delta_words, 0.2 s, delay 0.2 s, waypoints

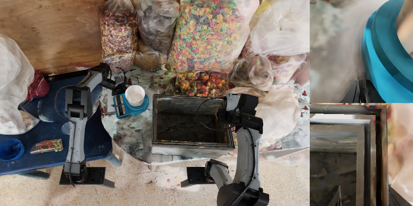R 340 759 351, -1 84 54, 100 1 0, 47. L -147 929 575, 81 59 -4, 7 -16 -99, 9. Camera 943, 2 88 47, 100 -2 0

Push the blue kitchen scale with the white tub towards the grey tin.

R right 1 up 1 away 1 ccw 1 open 1 L right 1 tipaway 0 open 1
